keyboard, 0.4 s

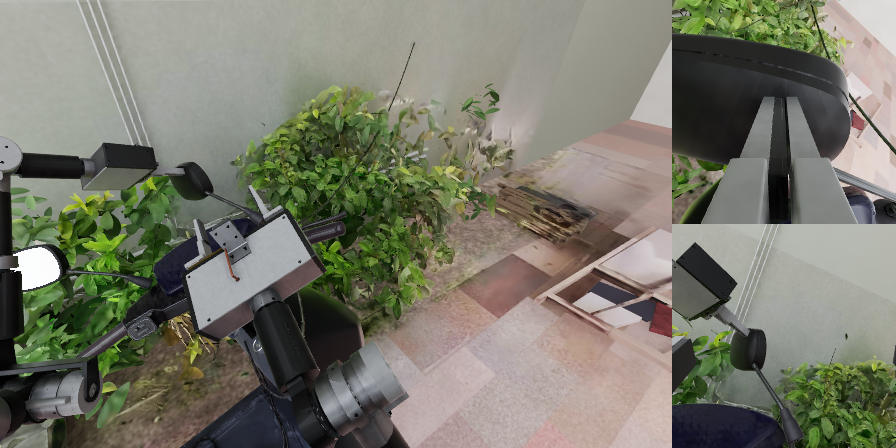R -157 251 384, -47 -19 86, 84 -39 37, 82. L -362 327 661, 60 39 69, 77 -52 -37, 0. Base. Camera 1518, 0 58 81, 100 0 0

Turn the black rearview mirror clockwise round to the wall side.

L> d10 r2 w19 q1
